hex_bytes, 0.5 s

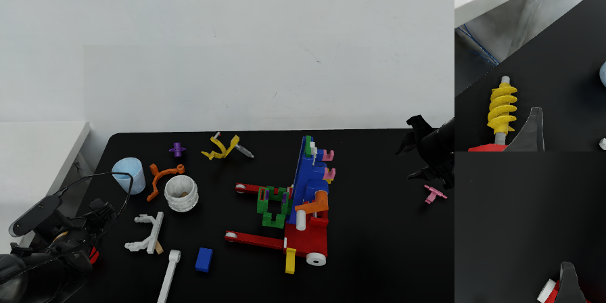R 357 462 378, -9 93 35, 26 36 -90, 43. L -312 506 290, -32 61 72, 75 -30 59, 75. Camera 635, -3 73 68, 100 4 0

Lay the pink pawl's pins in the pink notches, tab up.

8C784A85D80A8AA6EB90576E6E68278D48688D23E5
